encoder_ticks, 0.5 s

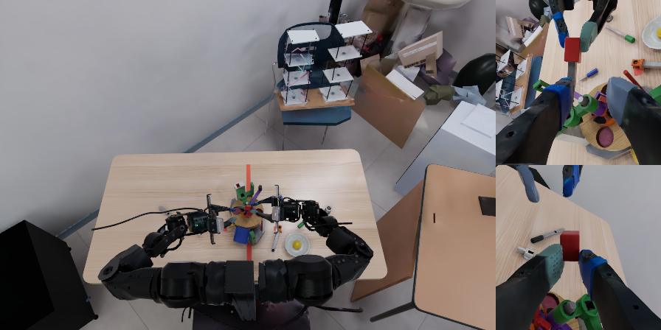R joints 32 49 -55 82 -4 29 48, 278 -23 259, 12 99 -9, 84 -6 54, 14. L joints -19 -66 43 114 -6 -27 -16, 251 42 270, 31 -89 -34, -80 -5 -60, 23. Camera -131 -18 1224, 52 1 -86, -2 -100 -2
2408,2605,1417,2985,2007,2379,2595,14,1836,1301,2542,3340,1980,1746,1862,23

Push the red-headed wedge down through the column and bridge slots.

2407,2625,1420,3117,2285,2387,2195,0,1961,1269,2547,3166,1901,1824,1578,47
